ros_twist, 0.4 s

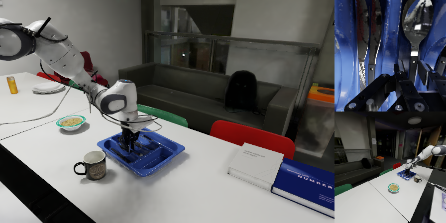R 615 -209 27, -1 -2 -100, -100 3 0, 28. Camera -8 -841 624, 76 51 -41, 57 -82 2

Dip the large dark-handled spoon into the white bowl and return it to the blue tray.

twist: {linear: {x: 0.000, y: -0.001, z: 0.091}, angular: {x: 0.00, y: 0.00, z: 0.00}}
gripper: {position: 0.030}
